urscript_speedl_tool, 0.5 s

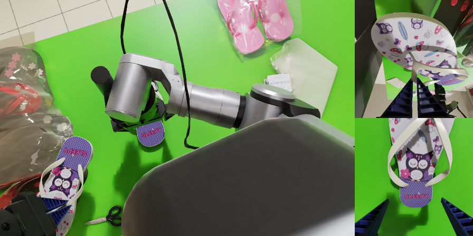R -83 878 171, -1 100 0, 96 1 29, 100. L -253 765 -41, 36 91 23, -55 0 84, 9. Camera 939, 0 98 21, 100 0 0

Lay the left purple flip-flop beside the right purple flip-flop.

speedl(in_tool([0.003, -0.001, 0.072, 0.00, -0.01, 0.02]), a=5) # right
rq_move(8) # right
speedl(in_tool([0.000, 0.000, 0.000, 0.00, 0.00, 0.00]), a=5) # left
rq_move(255) # left
